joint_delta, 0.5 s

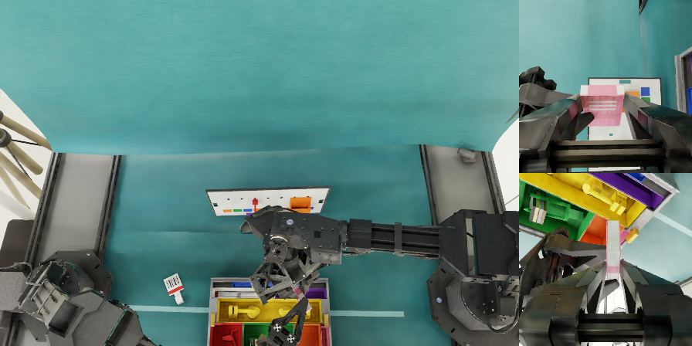R joints -7 19 -9 17 93 50, -6 -60 182, -30 -17 -94, 51 -86 -1, 11. L joints -26 39 3 98 82 -43, -34 -71 158, 79 -61 1, 0 -1 -100, 38. Camera -147 -4 1031, 42 3 -91, 2 -100 -2

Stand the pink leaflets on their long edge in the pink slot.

R500500500500500500490 L500500500500500500516
